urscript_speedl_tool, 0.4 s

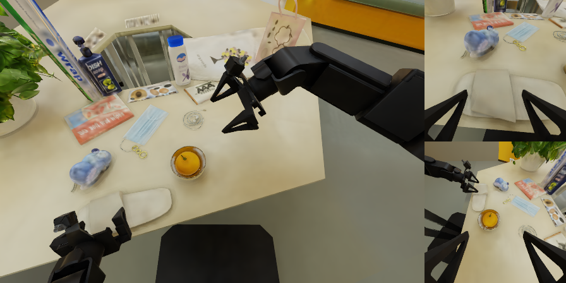R 20 326 271, -79 57 -22, -27 0 96, 98. L -289 489 52, -27 59 76, 94 -1 34, 99. Base. Camera 549, 0 86 50, 100 0 0

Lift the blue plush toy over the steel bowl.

speedl(in_tool([0.000, 0.000, 0.000, 0.00, 0.00, 0.00]), a=5) # right
rq_move(0) # right
speedl(in_tool([0.157, -0.032, -0.004, -0.58, -0.01, 0.33]), a=5) # left
rq_move(0) # left
set_base([0.000, 0.000, 0.002])
